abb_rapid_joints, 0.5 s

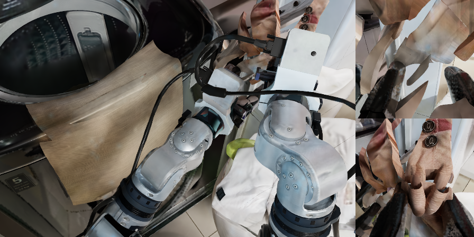R joints -74 0 -7 -2 38 83 -42, 438 -39 786, 96 13 -27, 13 -99 0, 23. L joints -42 -3 -8 -1 -7 40 5, 451 13 696, 95 -31 -4, -31 -95 1, 43. Camera 52 -20 1176, 50 21 -84, 38 -92 0
T_ROB_R: MoveAbsJ [-74.2,0.0,-6.6,-2.3,37.9,82.9,-41.5], vmax, fine, tool0;
T_ROB_R: g_MoveTo 23.3;
T_ROB_L: MoveAbsJ [-42.5,-2.7,-7.9,-1.1,-6.5,40.1,5.2], vmax, fine, tool0;
T_ROB_L: g_MoveTo 43.1;

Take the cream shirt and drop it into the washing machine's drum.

T_ROB_R: g_MoveTo 0.0;
T_ROB_L: MoveAbsJ [-43.0,-2.6,-7.6,-1.4,-6.5,40.3,5.0], vmax, fine, tool0;
T_ROB_L: g_MoveTo 0.0;
